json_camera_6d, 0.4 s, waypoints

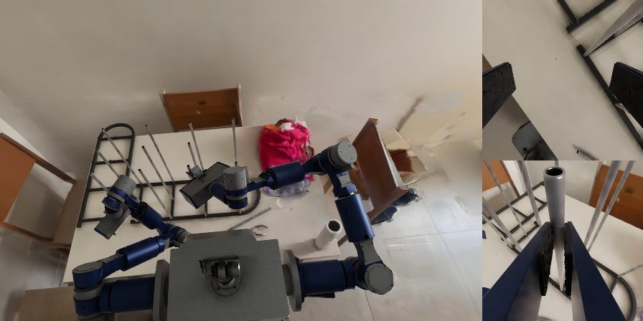R -170 47 952, -53 -19 82, 74 -57 35, 9. L -463 238 1066, -29 37 88, 49 -74 47, 86. Camera 1228, -3 -54 -84
{"right": {"position": [-0.170, 0.047, 0.952], "rotation": [-0.406, -0.798, -0.446, 0.742, -0.573, 0.348], "gripper": 0.009}, "left": {"position": [-0.463, 0.238, 1.066], "rotation": [-0.824, -0.566, -0.033, 0.487, -0.736, 0.470], "gripper": 0.086}}

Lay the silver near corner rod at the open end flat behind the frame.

{"right": {"position": [-0.170, 0.047, 0.952], "rotation": [-0.406, -0.798, -0.446, 0.742, -0.572, 0.348], "gripper": 0.000}, "left": {"position": [-0.480, 0.148, 1.012], "rotation": [-0.654, -0.716, -0.246, 0.609, -0.690, 0.391], "gripper": 0.086}}
